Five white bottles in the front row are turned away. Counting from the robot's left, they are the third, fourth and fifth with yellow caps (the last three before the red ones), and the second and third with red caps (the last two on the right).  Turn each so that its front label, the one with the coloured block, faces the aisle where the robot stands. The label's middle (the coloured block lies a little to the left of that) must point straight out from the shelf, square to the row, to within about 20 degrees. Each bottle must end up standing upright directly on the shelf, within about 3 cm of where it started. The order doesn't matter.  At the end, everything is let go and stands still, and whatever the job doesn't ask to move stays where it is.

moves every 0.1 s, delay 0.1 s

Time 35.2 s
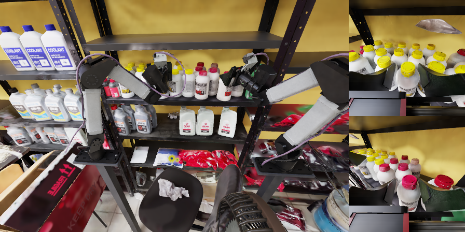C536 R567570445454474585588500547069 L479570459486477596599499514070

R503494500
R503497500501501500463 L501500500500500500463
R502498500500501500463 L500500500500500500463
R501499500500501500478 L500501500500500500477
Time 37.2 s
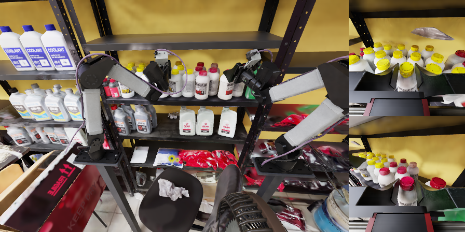C536 R569567445460474588591500542047 L480565459487476596599499513047

R511436495518524512490 L501457495511518490490
R515439496516527513490 L501468496510519493490
R517443499515530513490 L500476498508519494490
R517447502513531513490 L500477497508520494490
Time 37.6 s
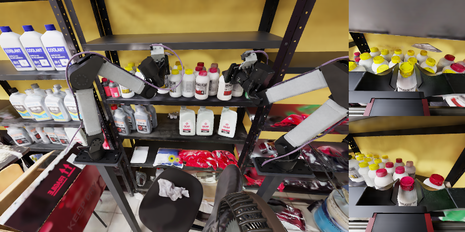C536 R568567444480475595598500520047 L481562459501474597600498499047

R514451507512531512490 L500475496508520493490
R513453509512530511490 L499472495509520492490
R511453510513530511490 L499470495510520492490
R509452510514529511490 L499470495510520491490
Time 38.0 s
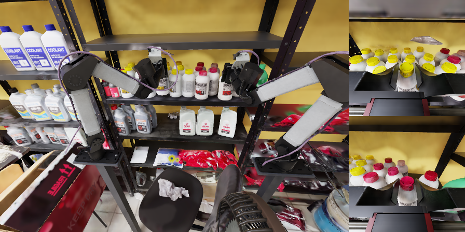C536 R568568448503478597600497496047 L481564460515476596599501485047

R506454508514526511490 L497469495510518491490
R504458506514523511490 L496467495509516491490
R502463502514517510490 L494464495510513490490
R499467501513512509490 L492462494510510489490
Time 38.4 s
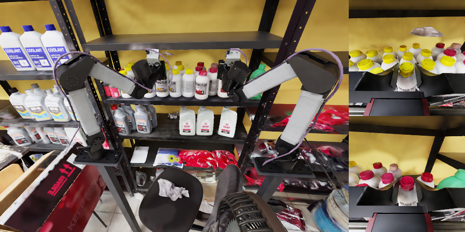C536 R569566452526475593596496472047 L482568461528479594596503472047

R497478499511507507490 L492469494509506489490
R495487500509503506490 L492479494507504491490
R494495500508500505490 L492488495506502492490
R492500501507499505490 L492492496505501492490
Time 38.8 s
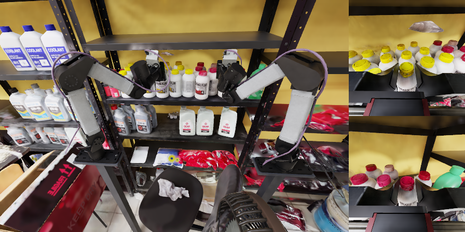C536 R570569452535475590593497463047 L482569461532479592595503468047

R491497501507498504490 L492493497505501493490
R491499500506497503490 L493500498503501494490
R490502501505496502490 L494505499502501495490
R489506501504496501490 L495509500502501496490
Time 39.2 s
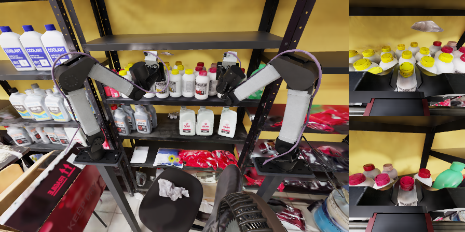C536 R571569452536474589593500462047 L481569460531477592595502468047

R489508502503496500490 L496512501501501497490
R488509502502496499490 L497513501
R488503502502496498490 L497507500
R488497502501496498490 L498501500
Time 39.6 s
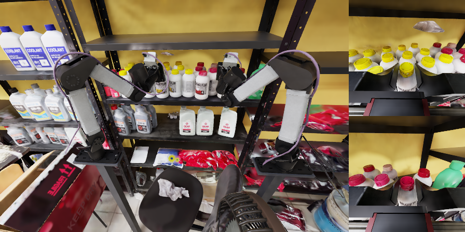C536 R571569452537473589592502462047 L481569461530474592595501469047

R487497503501496498518 L498502500498501500518
R487498503501496498518 L498502500498501500518
R487498503501496498514 L498502500498501500514
R487498503501496498500 L497502500
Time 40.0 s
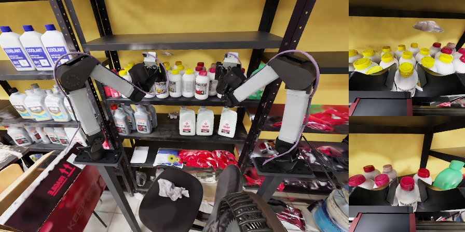C536 R571569452537472589592502462063 L481569461531474592595501468064

R487499503500496498500 L497502500
R487499503500496498500 L496501500
R488499503500496498500 L496500501
R491501504499497498500 L496501501
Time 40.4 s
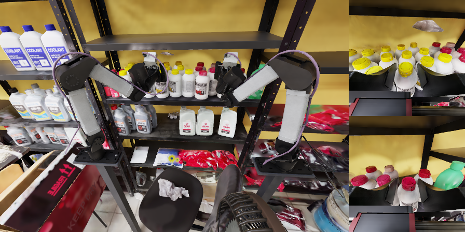C536 R569568452535471589593503464063 L481569460532475592595500467064

R495504503499498497500 L498503501
R495504503499499497500 L499503500
R496505503499499498500 L499502500
R497505502 L499502500
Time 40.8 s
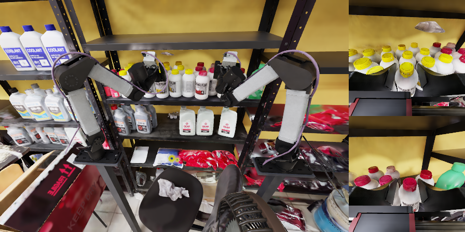C536 R568568452535471589593502464063 L481569461531476592595500468064

R497505501
R498505501
R499505501
R499504501
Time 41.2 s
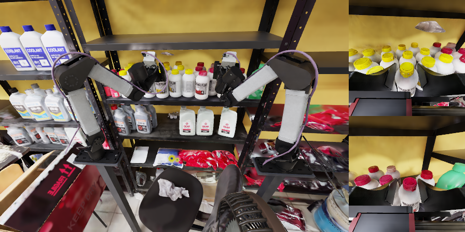C536 R568568452534471589594501465063 L481569461531476592595500468064

R499502500
hold
hold
hold
hold
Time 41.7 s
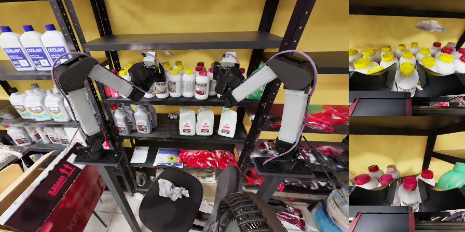C536 R568569452534471589594501465063 L481570461531476592595500468064

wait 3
R499502494498500500500 L498500495
R499503489497501501500 L496500490
R496502477495500501500 L492499480501498500500
R498502466495500502500 L490496471502497499500
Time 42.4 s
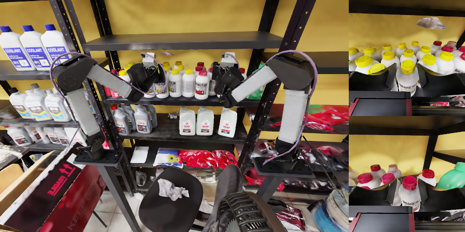C536 R565569451532471590594501467064 L479571459532477592595500468064

R507500457497495502500 L494495462502495498500
R516499454501490501500 L497493457503492497500
R522496467502493502500 L497493470503491497500
R531491483507491503500 L507495482503490498500
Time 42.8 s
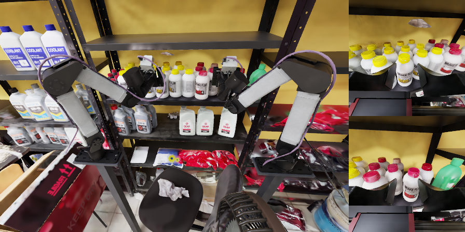C536 R565570437520473594598499478064 L480570445531474591595500467064

R536492496510488501500 L519496490503489498500
R536496499509489500500 L522498493502491498500
R537493506508489501500 L530498501502492499500
R531491508506488502500 L526494509502492498500
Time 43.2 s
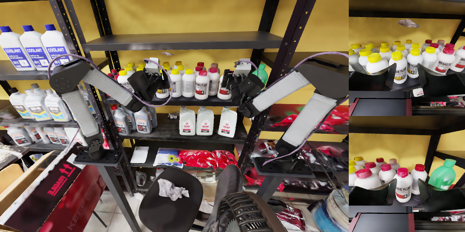C536 R575571439510468594599499489064 L487570443526473593596500473064

R531493508505488501500 L527494512502492498500
R527494507504490501500 L524499510501494499500
R519495506504492501500 L520501509501495500500
R519495505503495501500 L516502508500496500500
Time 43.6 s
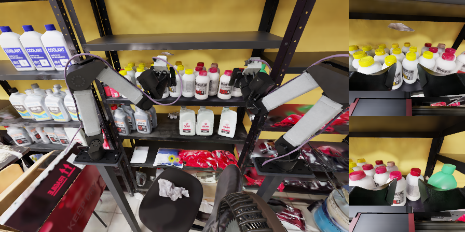C536 R581570442501466594600499499064 L493569447522471593597499477064

R520496503503498501500 L514502507500496500500
R520497502 L512503506500497500500
R518497500 L510504504500497500500
R519498500502503501500 L509505505
